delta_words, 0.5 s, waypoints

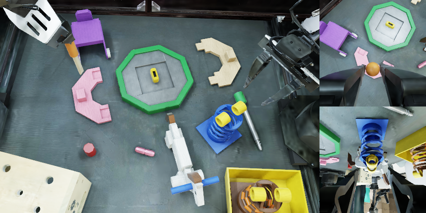R 247 535 298, -55 73 -41, 60 0 -80, 50. L -169 427 362, 37 87 33, 69 -2 -72, 19. Camera 699, 4 90 44, 100 -5 0

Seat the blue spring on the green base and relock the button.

R left 28 down 34 near 25 tipnear 3 cw 1 tipleft 1 open 1 L right 0 tipaway 0 close 19
